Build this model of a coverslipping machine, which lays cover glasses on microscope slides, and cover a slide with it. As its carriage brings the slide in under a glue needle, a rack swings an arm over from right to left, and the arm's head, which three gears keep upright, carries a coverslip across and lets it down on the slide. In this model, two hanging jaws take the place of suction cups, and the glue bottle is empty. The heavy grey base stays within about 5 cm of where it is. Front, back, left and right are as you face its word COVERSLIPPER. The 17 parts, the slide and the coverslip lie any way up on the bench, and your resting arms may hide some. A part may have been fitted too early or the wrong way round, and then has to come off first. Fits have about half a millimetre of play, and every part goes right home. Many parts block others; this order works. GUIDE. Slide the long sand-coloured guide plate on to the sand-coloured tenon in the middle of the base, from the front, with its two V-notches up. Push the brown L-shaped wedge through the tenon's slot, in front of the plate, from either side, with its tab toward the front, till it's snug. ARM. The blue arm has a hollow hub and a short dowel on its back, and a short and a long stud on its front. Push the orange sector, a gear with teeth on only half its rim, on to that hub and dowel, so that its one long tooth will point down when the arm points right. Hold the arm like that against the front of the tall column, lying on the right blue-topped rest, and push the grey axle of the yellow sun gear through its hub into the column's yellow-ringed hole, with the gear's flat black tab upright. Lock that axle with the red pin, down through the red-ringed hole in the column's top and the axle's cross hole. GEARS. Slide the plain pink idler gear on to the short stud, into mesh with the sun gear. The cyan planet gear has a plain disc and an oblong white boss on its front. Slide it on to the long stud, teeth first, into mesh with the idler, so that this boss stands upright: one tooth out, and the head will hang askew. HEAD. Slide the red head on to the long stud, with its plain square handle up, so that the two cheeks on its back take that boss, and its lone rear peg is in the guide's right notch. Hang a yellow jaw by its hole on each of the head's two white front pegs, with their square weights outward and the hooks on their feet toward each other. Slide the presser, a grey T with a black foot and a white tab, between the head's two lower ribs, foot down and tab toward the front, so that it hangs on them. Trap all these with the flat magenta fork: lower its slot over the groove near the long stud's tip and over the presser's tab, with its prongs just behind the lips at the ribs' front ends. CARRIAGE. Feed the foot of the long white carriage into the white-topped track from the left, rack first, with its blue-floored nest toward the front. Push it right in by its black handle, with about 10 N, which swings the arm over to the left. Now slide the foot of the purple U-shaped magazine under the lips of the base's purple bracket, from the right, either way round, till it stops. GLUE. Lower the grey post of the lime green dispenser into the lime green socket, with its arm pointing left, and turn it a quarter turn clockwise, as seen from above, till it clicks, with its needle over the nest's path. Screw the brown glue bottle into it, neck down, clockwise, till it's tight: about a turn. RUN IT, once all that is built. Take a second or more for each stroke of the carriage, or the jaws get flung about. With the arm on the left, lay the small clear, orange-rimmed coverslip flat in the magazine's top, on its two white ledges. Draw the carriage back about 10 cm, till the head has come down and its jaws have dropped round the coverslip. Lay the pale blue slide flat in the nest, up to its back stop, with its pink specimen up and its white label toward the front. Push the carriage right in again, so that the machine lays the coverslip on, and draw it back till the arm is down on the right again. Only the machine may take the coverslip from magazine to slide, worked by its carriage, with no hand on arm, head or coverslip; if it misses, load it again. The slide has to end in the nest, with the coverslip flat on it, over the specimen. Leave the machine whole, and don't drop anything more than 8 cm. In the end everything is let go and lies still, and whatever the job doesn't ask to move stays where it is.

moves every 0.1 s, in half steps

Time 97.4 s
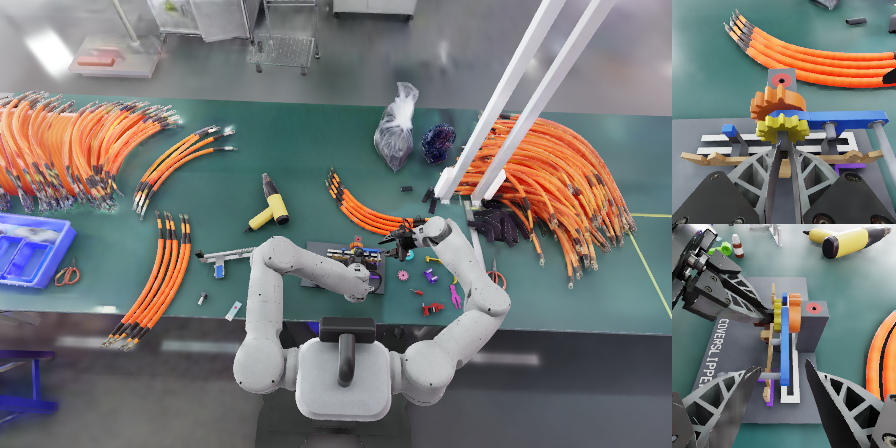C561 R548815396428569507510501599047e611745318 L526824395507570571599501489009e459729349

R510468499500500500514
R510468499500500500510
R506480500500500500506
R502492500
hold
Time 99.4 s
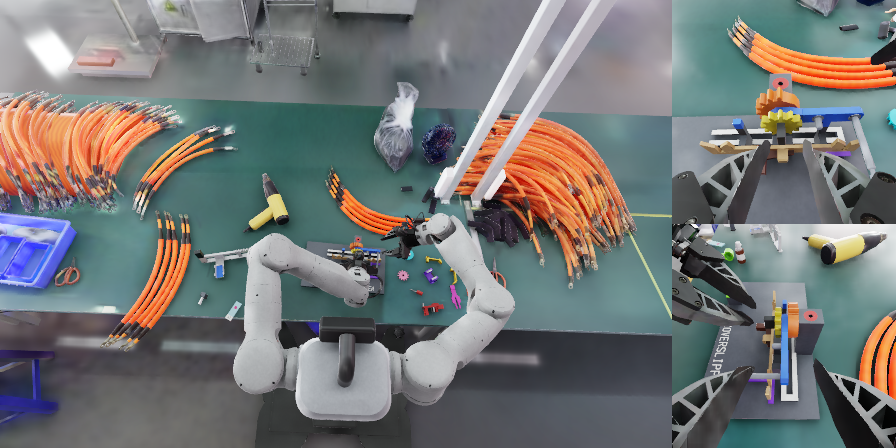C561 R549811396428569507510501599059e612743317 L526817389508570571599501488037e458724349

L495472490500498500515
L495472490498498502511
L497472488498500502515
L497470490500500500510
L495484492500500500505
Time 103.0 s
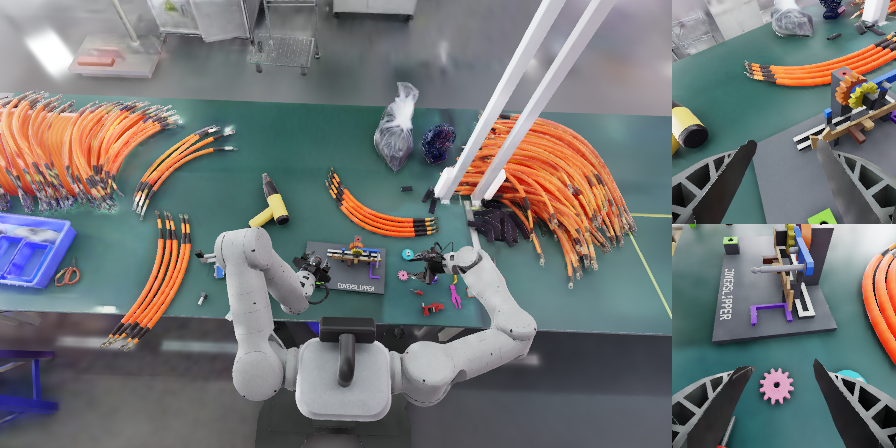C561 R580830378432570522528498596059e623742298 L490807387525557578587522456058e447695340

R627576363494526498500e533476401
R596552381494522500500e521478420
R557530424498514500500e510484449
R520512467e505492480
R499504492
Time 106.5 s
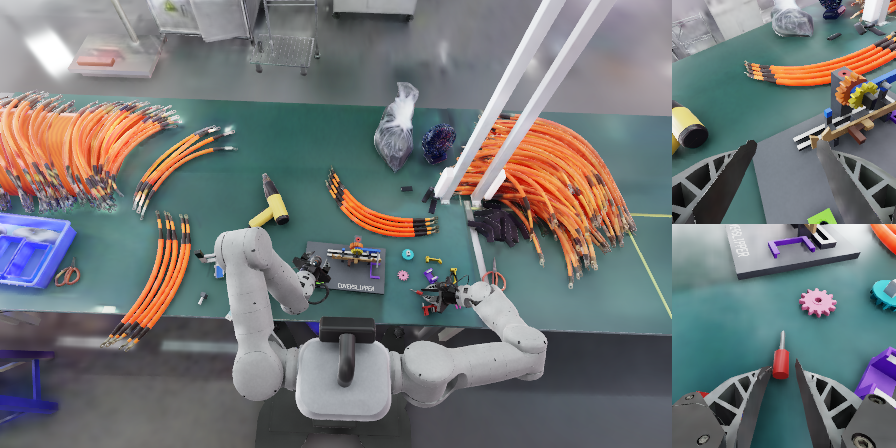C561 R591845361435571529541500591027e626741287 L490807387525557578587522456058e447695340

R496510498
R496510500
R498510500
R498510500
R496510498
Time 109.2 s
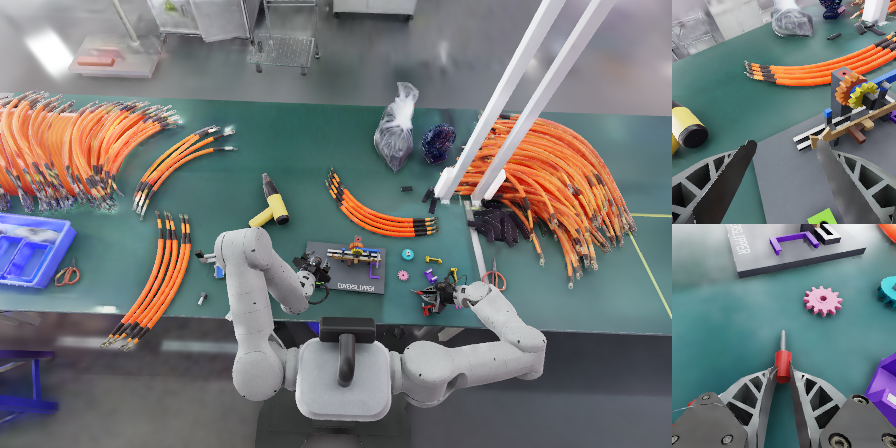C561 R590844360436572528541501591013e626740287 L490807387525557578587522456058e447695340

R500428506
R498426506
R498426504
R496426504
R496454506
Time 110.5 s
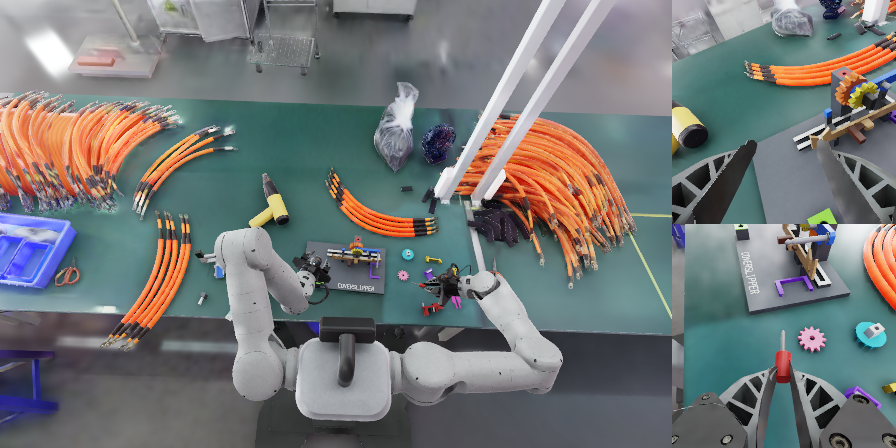C561 R586827363436573525534497594014e628734281 L490807387525557578587522456058e447695340

R404482537517454485490e492504557
R393472546523444478490e487498571
R391464550530436470490e482488581
R398454555536432463490e476472586
R408444561541430457490e468456586
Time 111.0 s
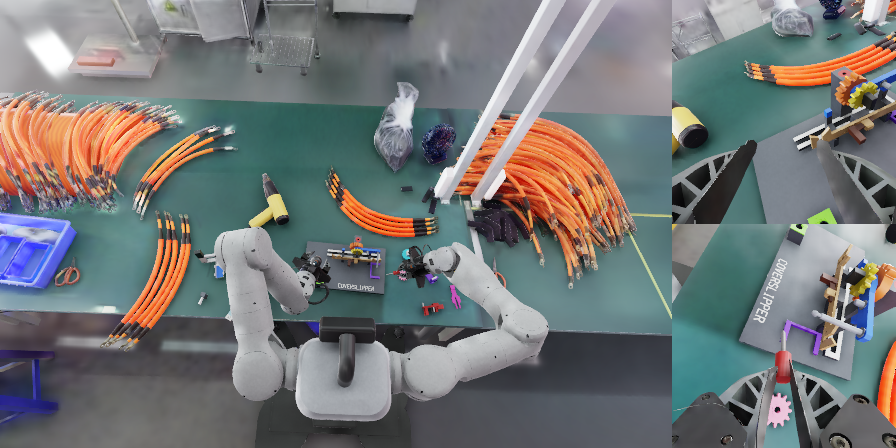C561 R561819375449585512475472593014e623730299 L490807387525557578587522456058e447695340

R424434563547432453490e464442581
R438426564547436451490e459432569
R452424563547444453490e458426557
R462424559543450455490e459428543
R473432548537460461490e462436529
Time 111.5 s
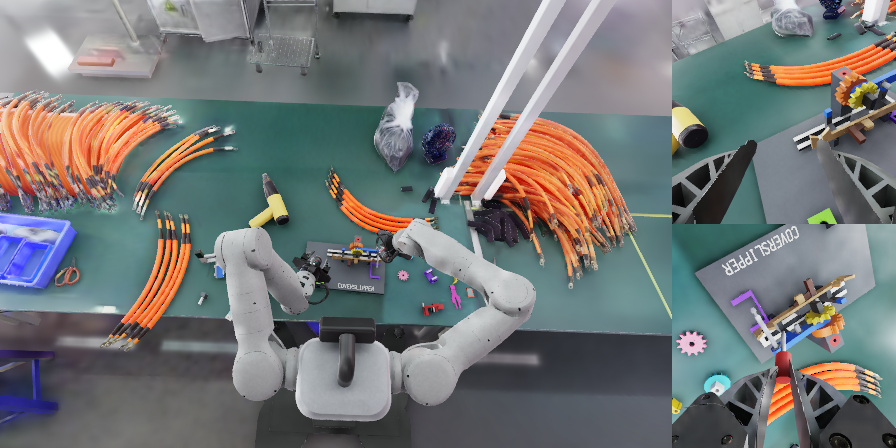C561 R549801391479593530421466550014e614715315 L490807387525557578587522456058e447695340

R480444535528472472490e471448518
R489466519517484483490e483468509
R494486506506494494490e492488503
hold
hold
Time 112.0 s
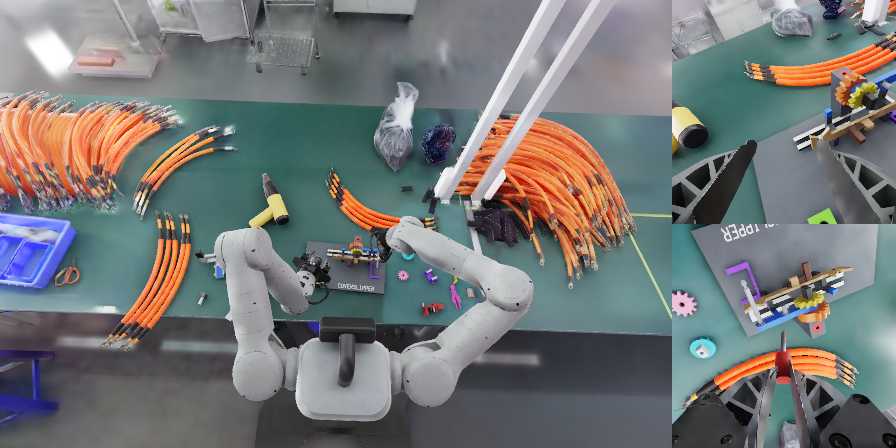C561 R547795394485591538413470539014e610709317 L490807387525557578587522456058e447695340

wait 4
R500504504502498498490e498500502
R499510516509492491490e491500511
R496518528517484485490e483498519
R490526533521478481490e476500528
R481530537524472476490e468500532
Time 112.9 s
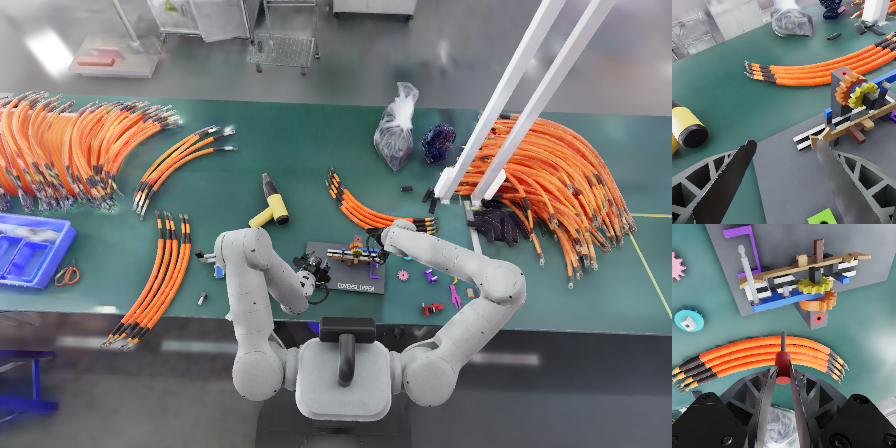C561 R545798402491587549405477522014e606708321 L490807387525557578587522456058e447695340

R469530538526466476490e462502537
R456530533527460478490e460504537
R448528528525458478490e460504535
R443528516523460480490e460506533
R444524508519464485490e466506526
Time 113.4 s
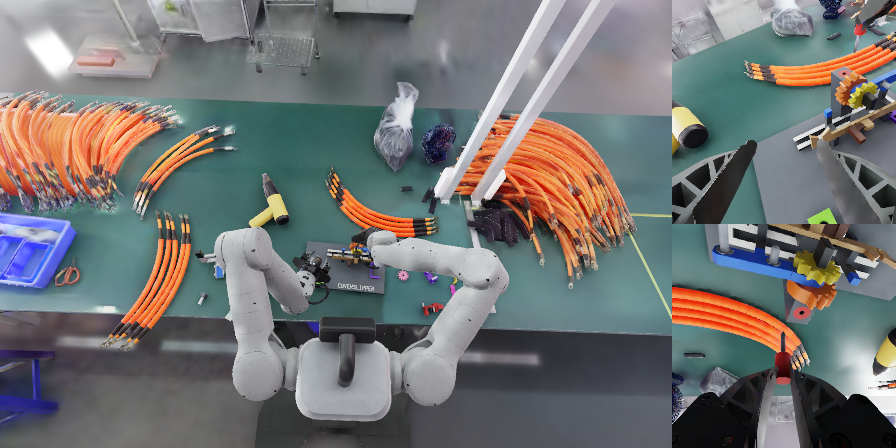C561 R532804410486575565402496482014e596709330 L490807387525557578587522456058e447695340

R454522499511470489490e475506518
R472512498508482495490e485504511
R490506499504494500490e494502504
R496504496
R496504496
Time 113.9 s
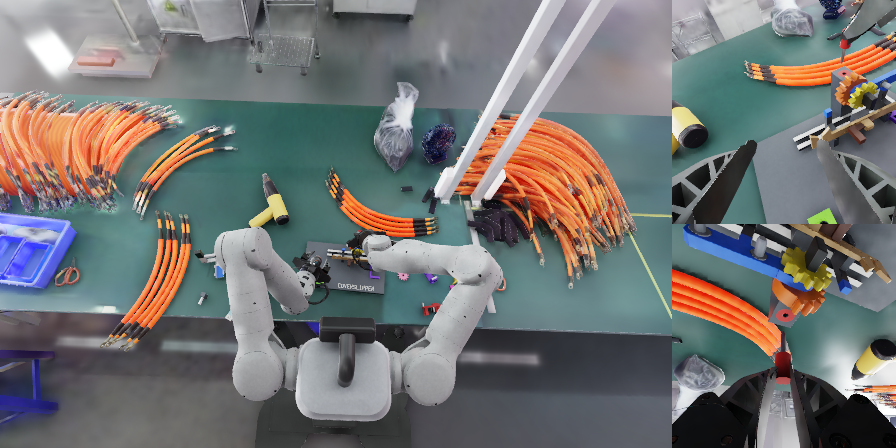C561 R528806410481572567404501472014e593709332 L490807387525557578587522456058e447695340

R498504496
R498502496
R498502498
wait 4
R500504500494500498490
R500506500490500497490
R498504502490500499490
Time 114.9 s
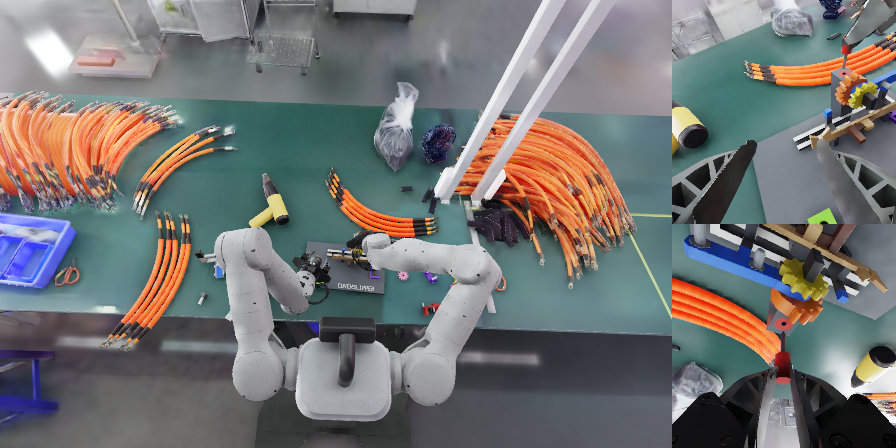C561 R528808409482576563404500471014e592709333 L490807387525557578587522456058e447695340

R498504502490500499490
R500504504490500499490
R498504504490498499490
R500504504492500499490
hold
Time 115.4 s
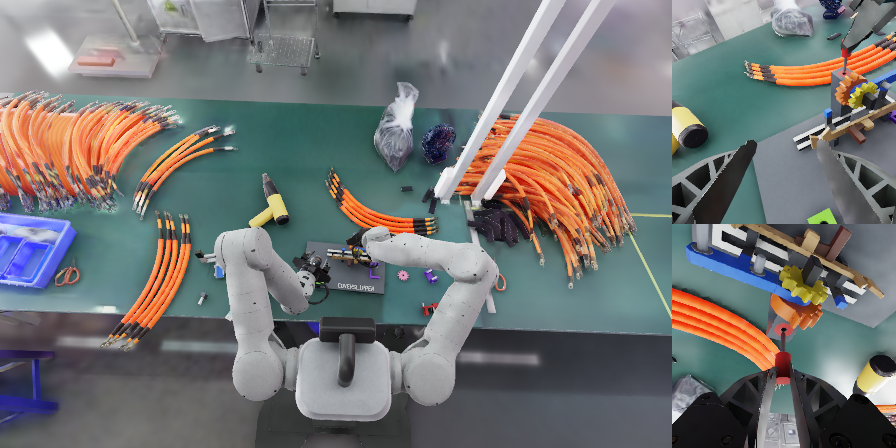C561 R528809409482581556404499471014e591709333 L490807387525557578587522456058e447695340

hold
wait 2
R498500498
R498500498498500498490
hold
hold
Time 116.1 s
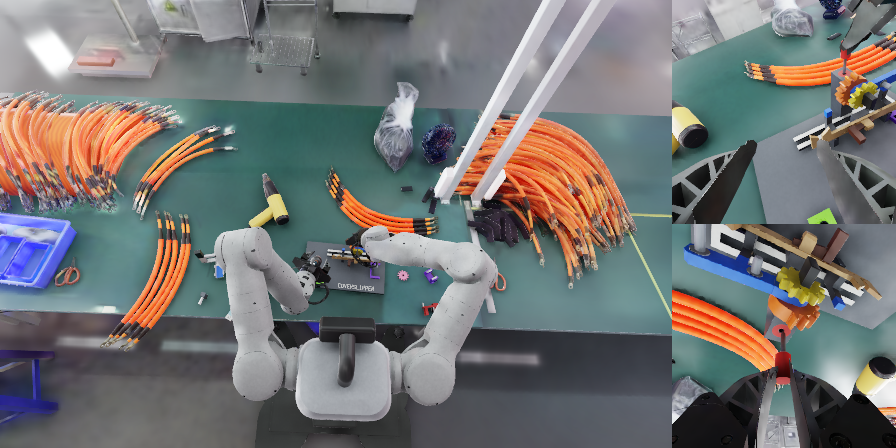C561 R527809409483581555404499471014e590709334 L490807387525557578587522456058e447695340

hold
hold
R502498502
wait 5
R500500500
R500502500
R500504500
R500508500
R500510498
R500510498
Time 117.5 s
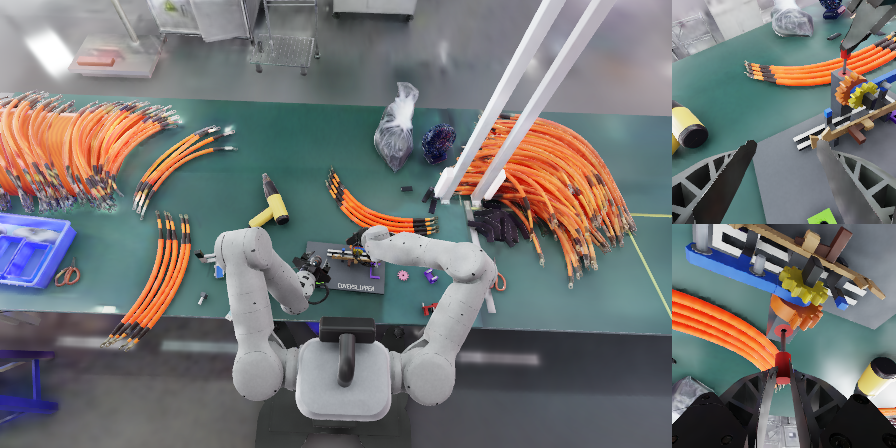C561 R528810409483581555404499471014e590709334 L490807387525557578587522456058e447695340

R500510498
R500510500
R500508498
R500504498
R500504498
R500504498
hold
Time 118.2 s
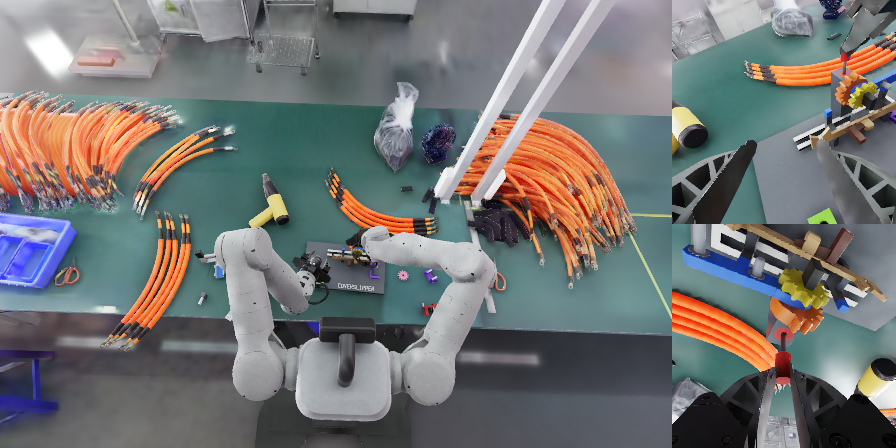C561 R528811409483581555404499471014e590710334 L490807387525557578587522456058e447695340

hold
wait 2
R500506500
R500510500
R500512500
R500508500
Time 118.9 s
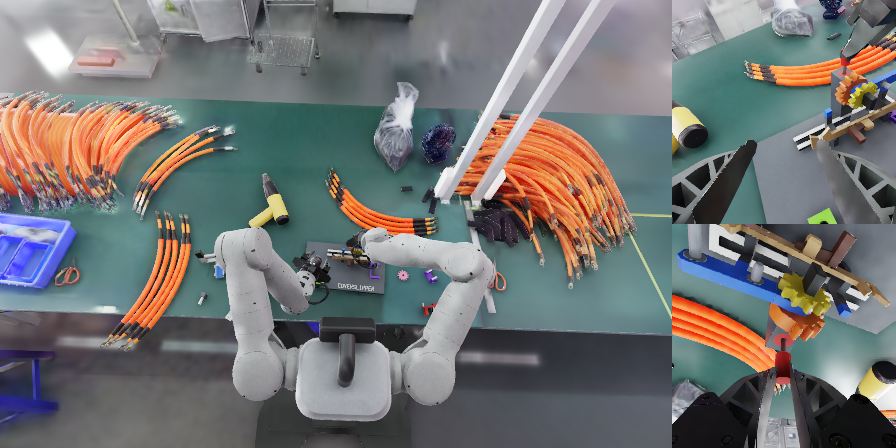C561 R528813409483581555404499471014e590711335 L490807387525557578587522456058e447695340

R500508500
R500510500
R500510500
R500508500
R500506500
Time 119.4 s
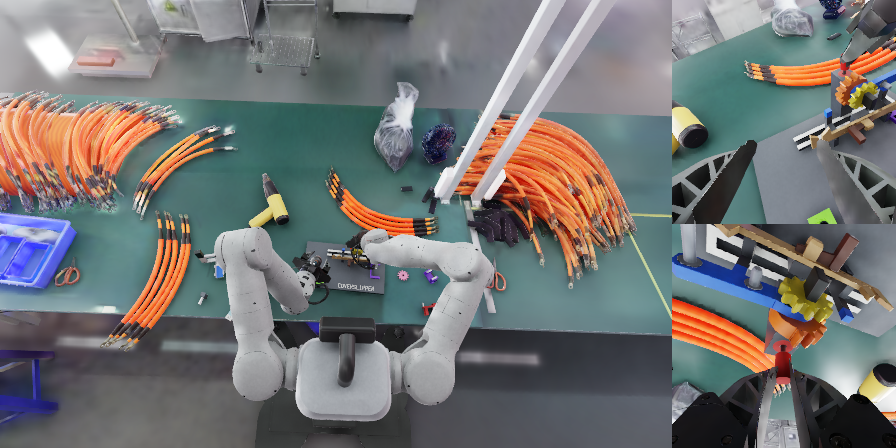C561 R528815409483581556404499471014e589712335 L490807387525557578587522456058e447695340

R500508500
R500508500
R500508500
R500506500
R500506500
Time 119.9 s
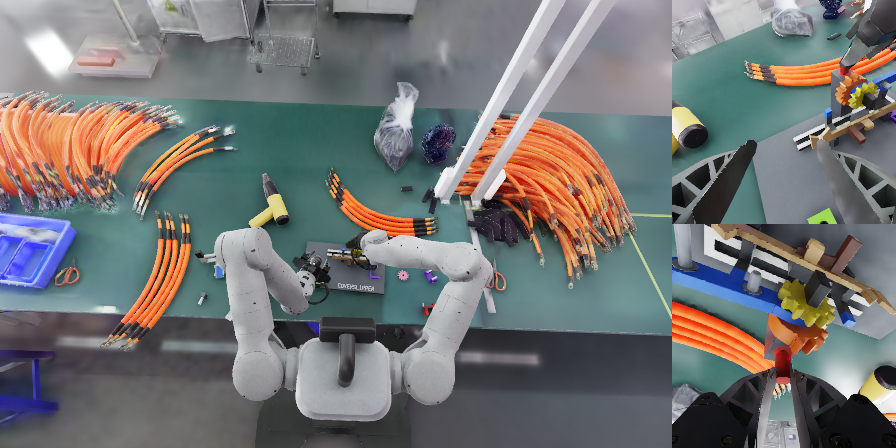C561 R528816409483581556404499471014e589713336 L490807387525557578587522456058e447695340

R500508500
R500508498
R502506496
R502504498
R500504498
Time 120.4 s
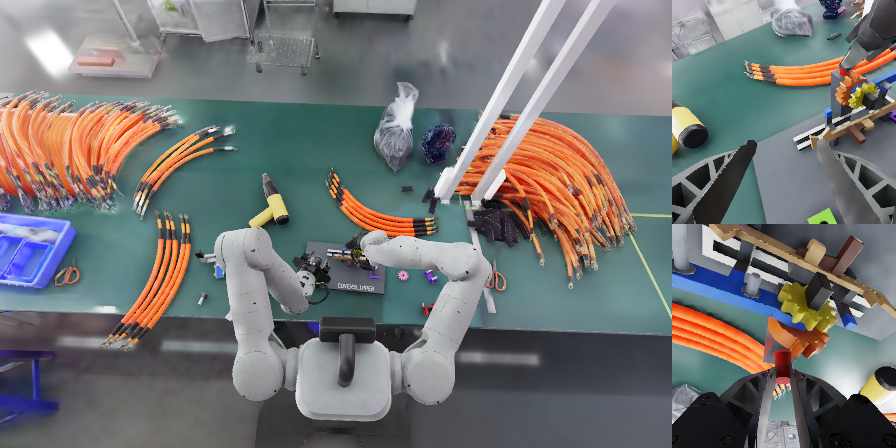C561 R528817409483581556404500471014e589713336 L490807387525557578587522456058e447695340

R502504498
R502504496
R500504496
R500504498
R502504498
R502504498
R500502498500500500523
R500500500500500500523
R500498500500500500517
R500496502
R502484494
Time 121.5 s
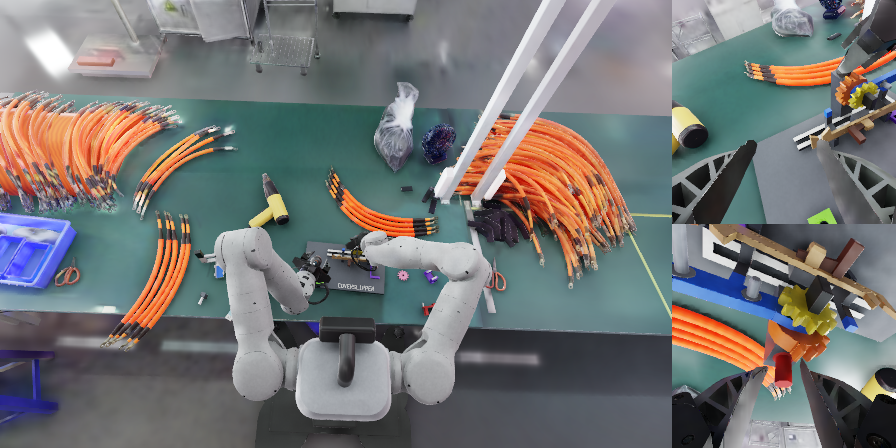C561 R528817409483581556404500471035e589713335 L490807387525557578587522456058e447695340

R505470484
R507462481
R507462481
R505464486500500500508
R504464494500500500508
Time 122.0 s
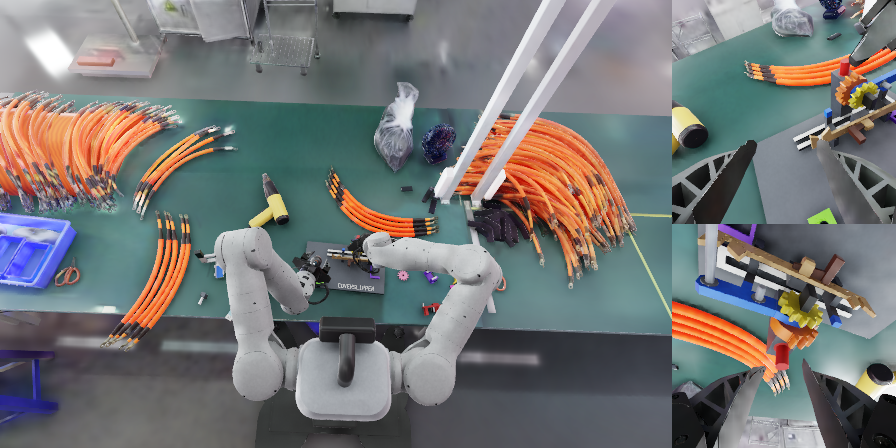C561 R529810404483582555404499471041e593708332 L490807387525557578587522456058e447695340

R504462498502500500512
R502462498502500500509
R502462496502500500513
R502462496502500502509
R500474498
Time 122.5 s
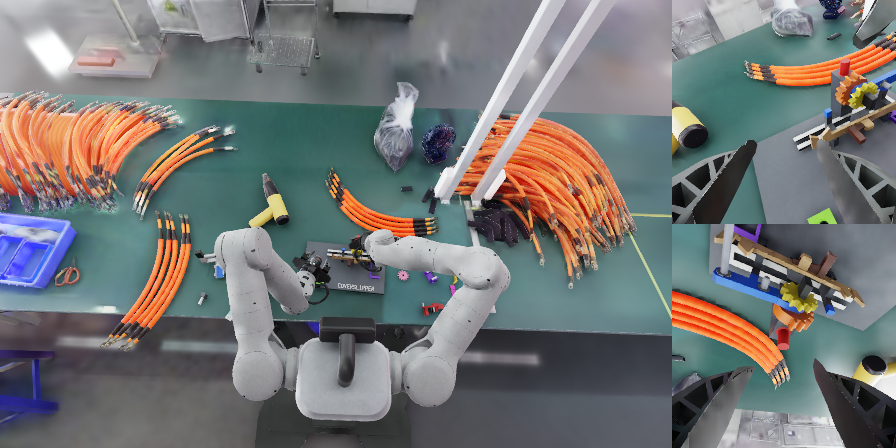C561 R530803402483581555404499471059e595704329 L490807387525557578587522456058e447695340

R500488502
R500494502
R500494502
R500494502
R500494502
R500496500
hold
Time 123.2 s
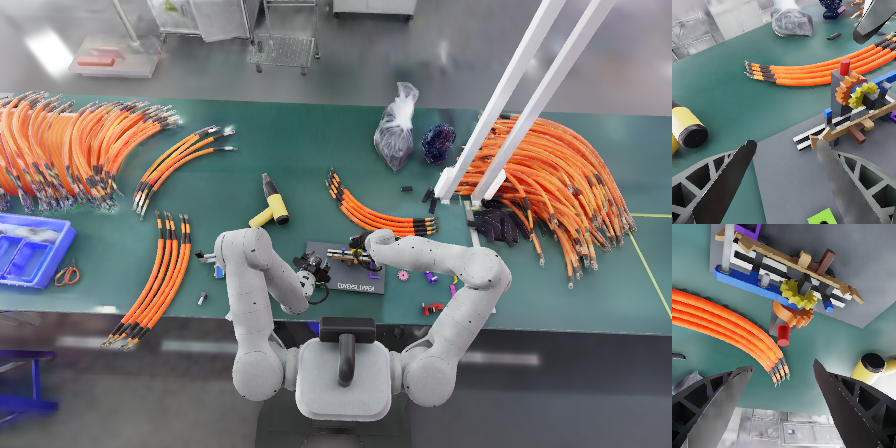C561 R530802403482581556404499471059e596704328 L490807387525557578587522456058e446695339

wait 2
L502494504500502500500e496496498
L511482515502508500500e485488489
L518464529504518498500e469476480
L523448539504524496500e452466467
L515434543504528498500e441460456
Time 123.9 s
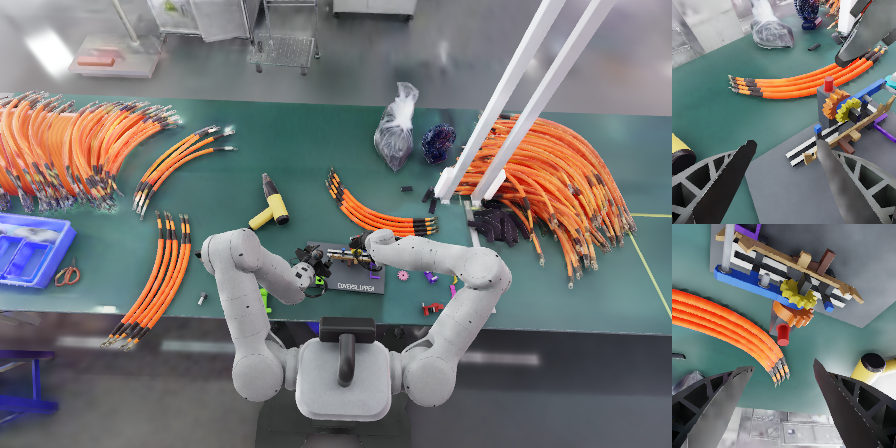C561 R530802402482581556404499471059e596704328 L495801391538557573579521442058e439691335

L509424539504530500500e434460446
L498420534502528502500e432464439
L490422527500526502500e431470435
L481424517498524502500e435478434
L475432510496520504500e442486438
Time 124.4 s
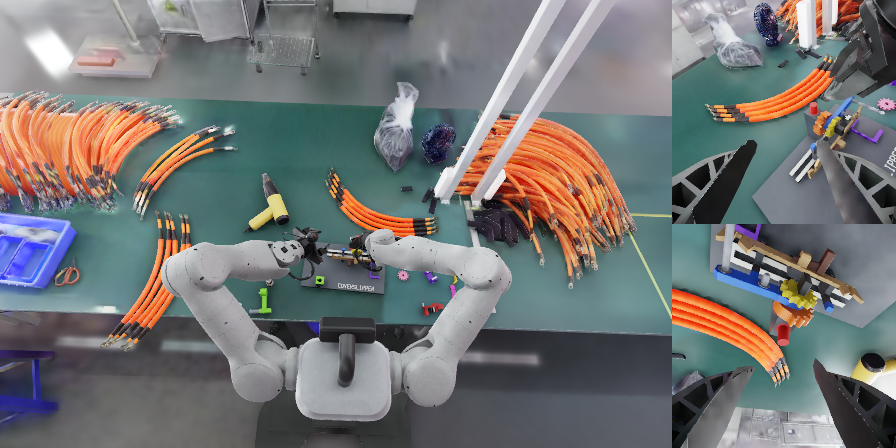C561 R530802402482581556404499471059e596704328 L494784395554561558560521422058e424683321

L474442506498516502500e450492447
L478456504498510500500e463498460
L482474501e478498475
L492486503e491498489
L498496502
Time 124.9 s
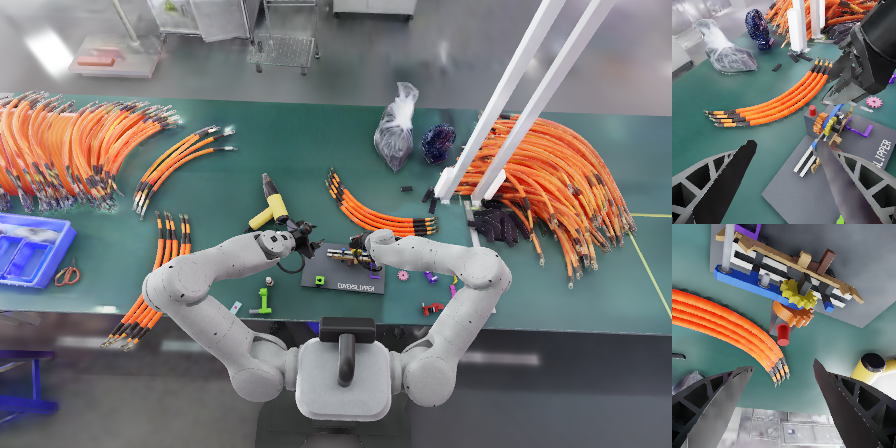C561 R530802402482581556404499471059e596703328 L490777395558562554554520418058e417682313

hold
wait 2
R531506488494504496500e511494489
R583518458484512495500e536486465
R595522449482514495500e541484459
R548512471490508499500e520492477
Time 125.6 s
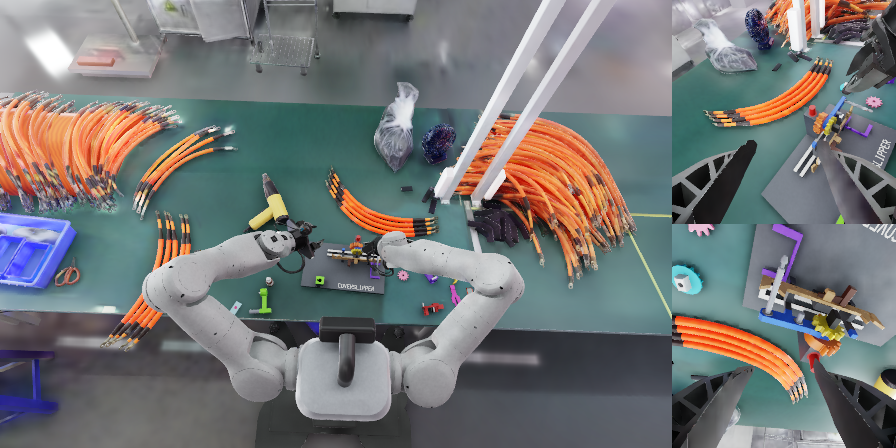C561 R543805396488586549403500478059e601702323 L490777395558562553554520418058e417682313

R509502491
hold
hold
hold
R539542487492504499500e510516499
R627630449472518496500e534548492
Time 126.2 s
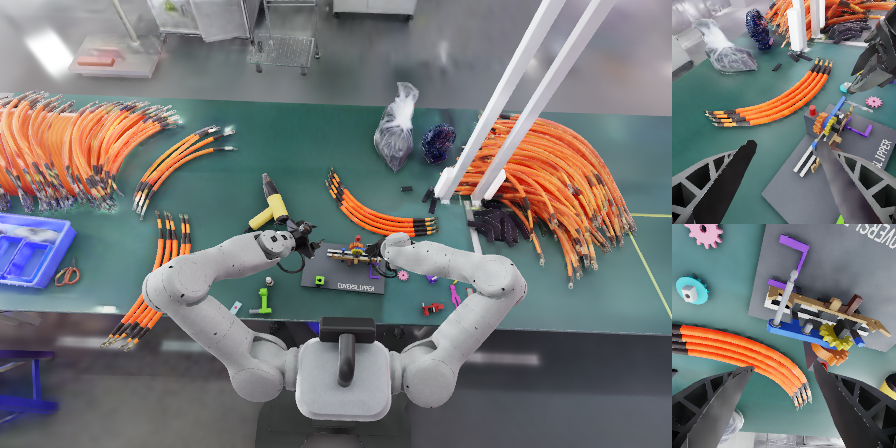C561 R550811393490589545402498481059e603703321 L490777395557562553554520418058e417682313

R699700396453530491500e549574485
R633634421468520494500e531550490
R582580438480512495500e517530491
R540538471490504499500e510514495
R523522480494502498500
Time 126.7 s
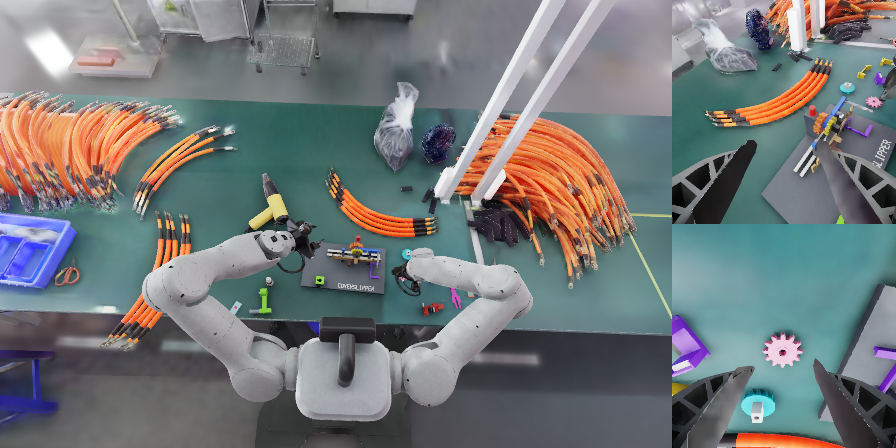C561 R576837377498597525400499494059e610713319 L490777395557562553554520418058e417682313

hold
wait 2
R500512504500500500508
R500524506500500500508
R498530506
R498524506
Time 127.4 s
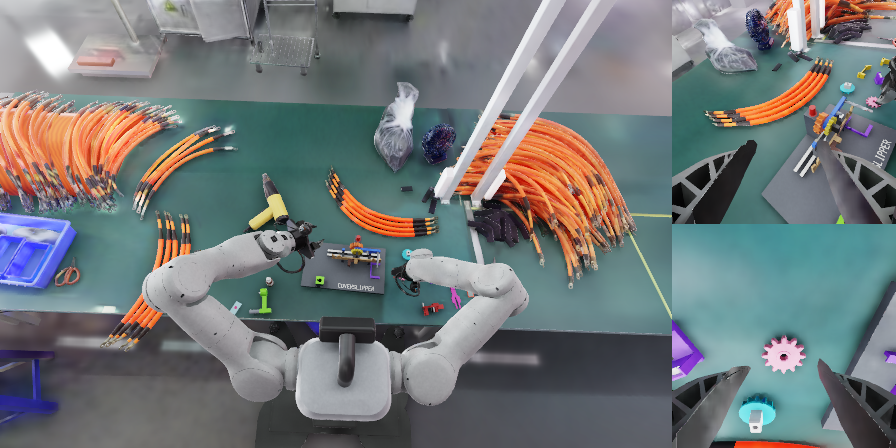C561 R576841378498597525400499494066e609716321 L490777395557562553554520418058e417682313

R498524506500500500493
R499526508500500500493
R498522506500500500495
R498516506
R498516504
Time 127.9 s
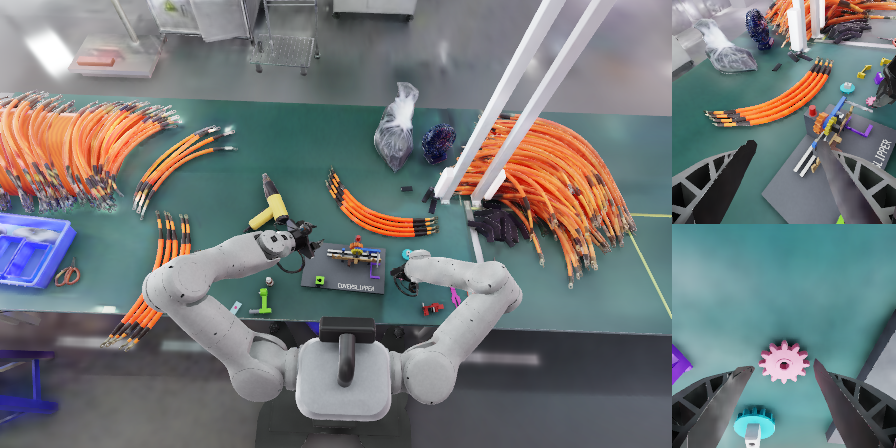C561 R576846380498597525400499494059e607719324 L490777395557562553554520418058e417682313

R498514504
R498510502
R498506502
hold
R498500502500500500460
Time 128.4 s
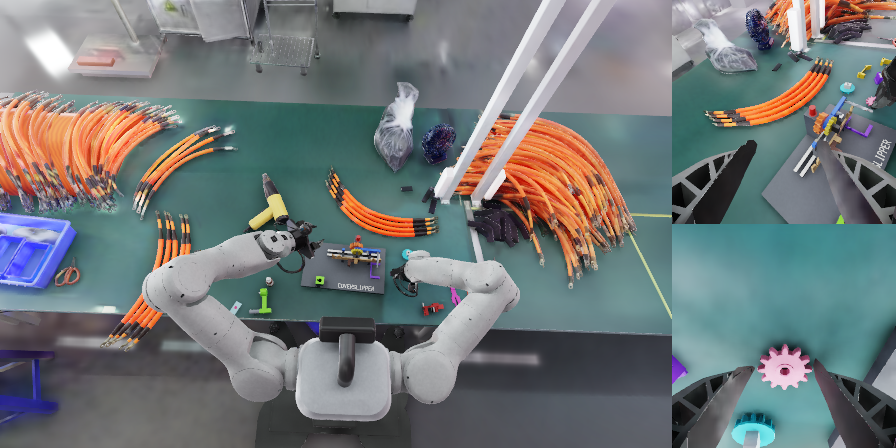C561 R576848380498597525400499494059e606720325 L490777395557562553554520418058e417682313

R498500502500500500460
R498500502500500500460
R500500500500500500460
R500500500500500500460
R500496500
R500492500
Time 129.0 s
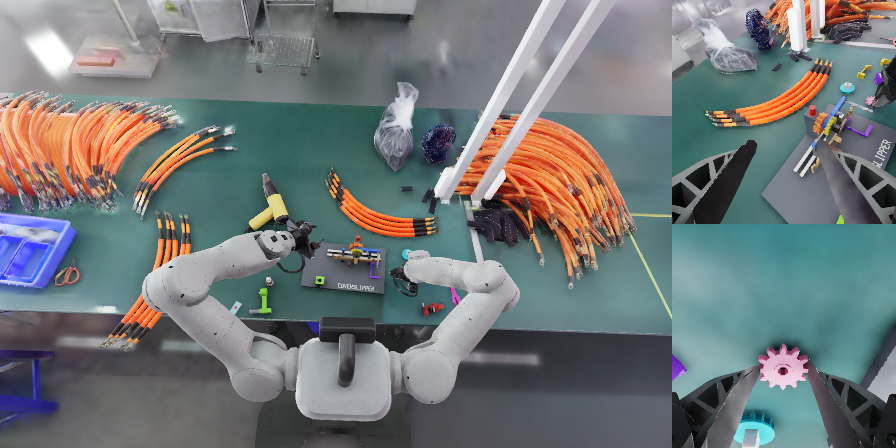C561 R575847380498597526400499494046e606719324 L490777395557562553554520418058e417682313

R500472500
R500454498
R500446502
R502446500
R502466500
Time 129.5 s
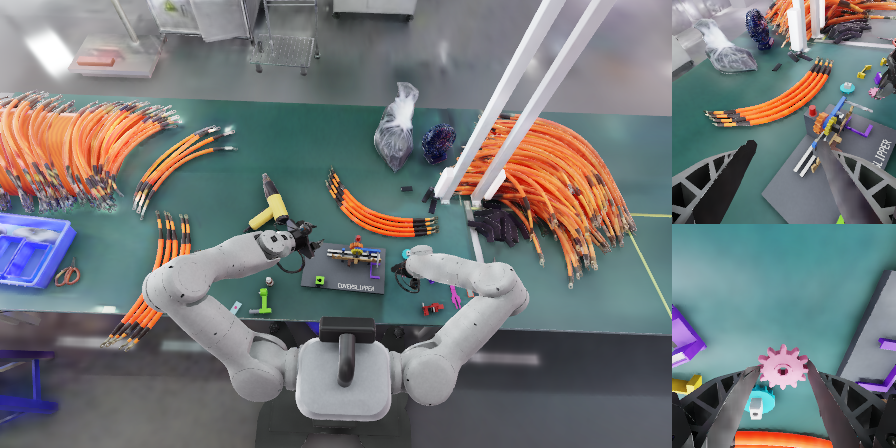C561 R575837380498597526400499494046e609714321 L490777395557562553554520418058e417682313

R500488500
hold
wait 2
R494494500502504504490e506500494
R474476506509516517490e520500477
R449450516518530533490e537500455
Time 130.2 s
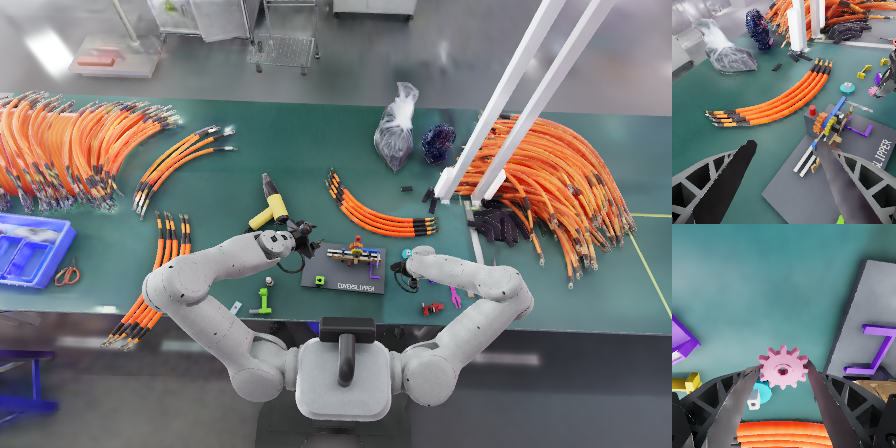C561 R572833381492595530400490503046e612714316 L490777395557562553554520418058e417682313

R433420523525542546490e548504435
R428390527528552554490e554512418
R434368527530558560490e554520406
R446354524530558560490e547530400
R461352513526556558490e539538403
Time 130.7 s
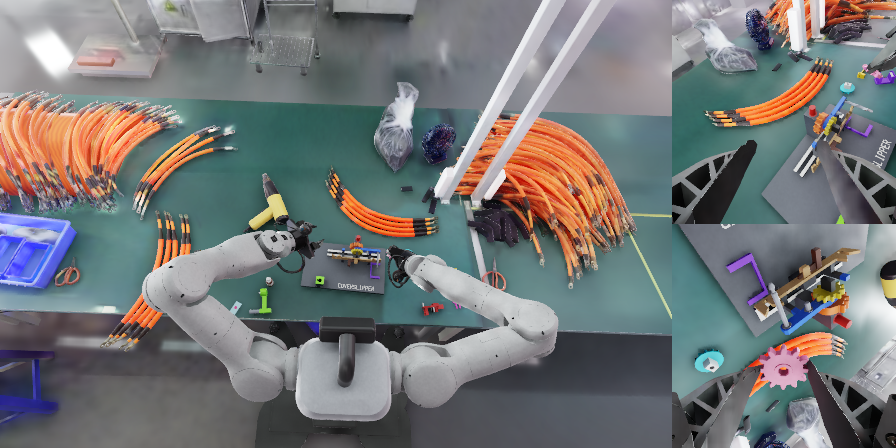C561 R557802387472573563431440540046e624718295 L490777395557562553554520418058e417682313

R476362502522550553490e528540410
R487384491515542545490e519540425
R493414488510532533490e510534443
R497446492507518520490e506522468
R498480496503506508490e501510486
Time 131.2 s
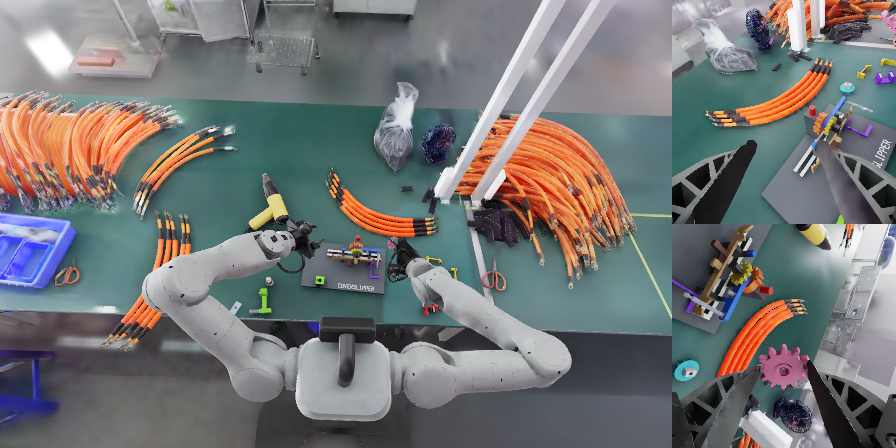C561 R555780386473557577466419548046e628726280 L490777395557562553554520418058e417682313

R500494500
hold
hold
hold
R500500500e500500500
R494502504502500502490e500498504
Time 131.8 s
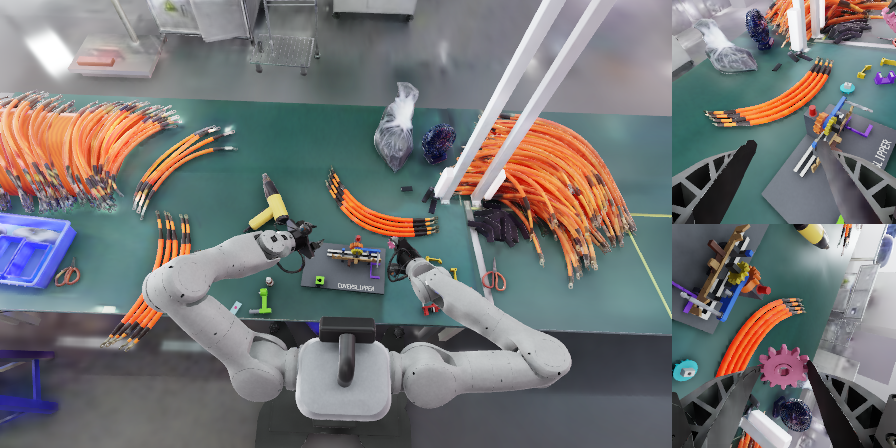C561 R555780386473557578467419548046e628727280 L490777395557562553554520418058e417682313

R489502509504498504490e499496512
R483504511504498506490e497494520
R477506516505498508490e496492528
R467508518507496510490e495494536
R459510521507496512490e493498543
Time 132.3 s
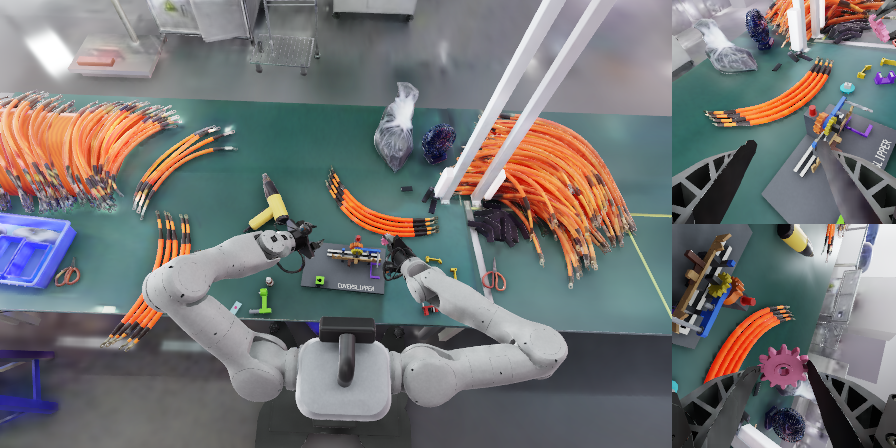C561 R548780390467550580472414542046e627726286 L490777395557562553554520418058e417682313

R451512521507496514490e489504549
R445512520509496517490e488510553
R437514518510496521490e484520555
R433516515510498525490e482530557
R429514511508500530490e478542558
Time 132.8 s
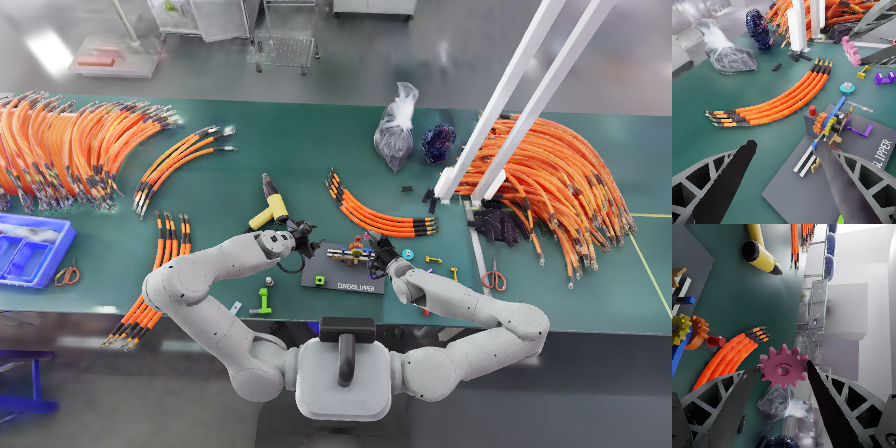C561 R532782395457534584490406533046e623731300 L490777395557562553554520418058e417682313

R428516509508502530490e474552554
R430514507508504534490e469564548
R436516500507508538490e467576540
R448518500505514538490e464584531
R460520497503518538490e459592519
